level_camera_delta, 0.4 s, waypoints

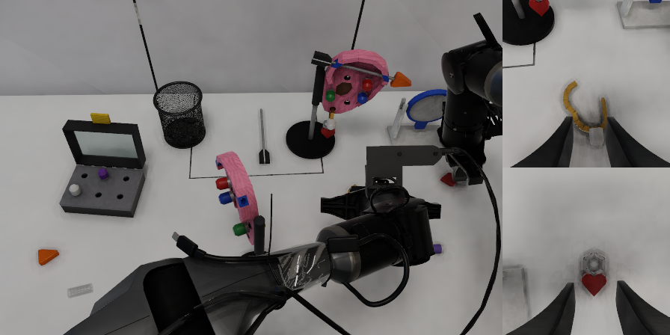R 352 580 459, 26 97 0, -3 1 -100, 35. L 185 564 379, 13 73 67, 99 -6 -12, 27. Camera 623, -1 78 62, 100 1 0

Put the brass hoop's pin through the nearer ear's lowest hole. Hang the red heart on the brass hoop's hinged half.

R500500500500500500501 L512517492506507507501
